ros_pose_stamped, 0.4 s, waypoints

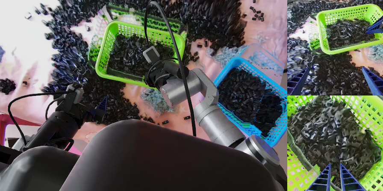R 396 51 60, 34 44 -83, 80 -61 1, 19. L 235 219 157, 79 -12 -60, -15 -99 0, 103. Camera 139 9 1035, 15 5 -99, 29 -96 0
right_pose: {position: {x: 0.3962, y: 0.0510, z: 0.0601}, orientation: {x: -0.857, y: -0.425, z: -0.262, w: 0.127}}
right_gripper: {position: 0.0188}
left_pose: {position: {x: 0.2352, y: 0.2189, z: 0.1571}, orientation: {x: 0.891, y: -0.068, z: 0.448, w: 0.035}}
left_gripper: {position: 0.1034}

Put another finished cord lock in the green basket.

right_pose: {position: {x: 0.3428, y: 0.0114, z: 0.1189}, orientation: {x: -0.741, y: -0.634, z: -0.186, w: 0.118}}
right_gripper: {position: 0.0196}
